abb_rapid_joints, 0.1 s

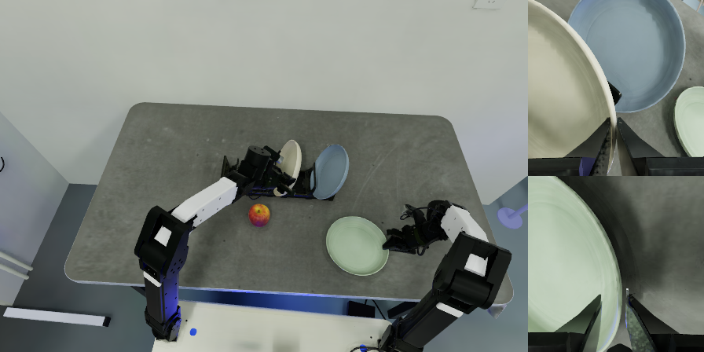R joints -20 105 67 -61 -28 -23, 288 -327 31, 0 48 -88, -2 -88 -48, 17. L joints -29 109 81 -10 24 -2, 430 -10 154, 43 -70 -57, -70 -65 28, 4. Camera -92 44 959, 55 4 -84, 9 -100 1
T_ROB_R: MoveAbsJ [-20.3,104.8,66.7,-61.3,-27.6,-22.6], vmax, fine, tool0;
T_ROB_R: g_MoveTo 17.3;
T_ROB_L: MoveAbsJ [-28.5,108.7,81.1,-10.0,24.3,-1.7], vmax, fine, tool0;
T_ROB_L: g_MoveTo 4.4;

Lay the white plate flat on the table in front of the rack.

T_ROB_R: MoveAbsJ [-20.7,104.6,67.5,-62.6,-27.5,-23.1], vmax, fine, tool0;
T_ROB_R: g_MoveTo 18.5;
T_ROB_L: MoveAbsJ [-28.6,108.7,81.2,-10.0,24.2,-1.7], vmax, fine, tool0;
T_ROB_L: g_MoveTo 0.0;
